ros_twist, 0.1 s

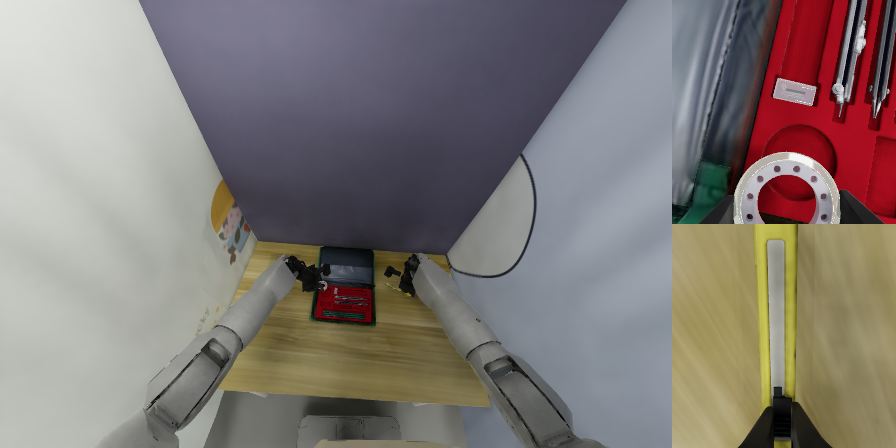R 591 -241 59, 1 -1 -100, 88 -47 1, 8. L 604 134 76, 7 -53 -85, -99 -13 0, 44. Base. Camera 157 61 944, 69 1 -73, 1 -100 0

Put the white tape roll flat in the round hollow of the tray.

right_twist: {linear: {x: -0.010, y: -0.045, z: -0.071}, angular: {x: -0.05, y: -0.01, z: -0.03}}
right_gripper: {position: 0.003}
left_twist: {linear: {x: -0.045, y: -0.015, z: -0.015}, angular: {x: 0.01, y: 0.04, z: -0.51}}
left_gripper: {position: 0.038}
cmd_vel: {linear: {x: 0.000, y: 0.000}, angular: {z: 0.00}}
